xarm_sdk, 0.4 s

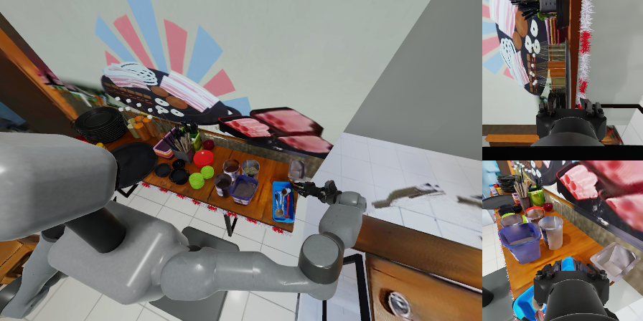R 539 -504 215, 42 66 -62, 84 -54 0, 29. L 191 602 10, 92 38 0, 0 0 -100, 62. Camera 12 -367 1018, 58 20 -79, 33 -95 0
right.set_servo_cartesian([539.0, -503.9, 214.7, 179.7, -51.5, 57.8])
right.set_gripper_position(277)
left.set_servo_cartesian([191.0, 602.5, 10.5, -90.2, 0.2, -67.5])
left.set_gripper_position(588)

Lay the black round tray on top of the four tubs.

right.set_servo_cartesian([539.2, -503.6, 215.0, 179.7, -51.5, 57.9])
right.set_gripper_position(286)
left.set_servo_cartesian([219.5, 614.2, 10.4, -90.2, 0.1, -67.5])
left.set_gripper_position(582)
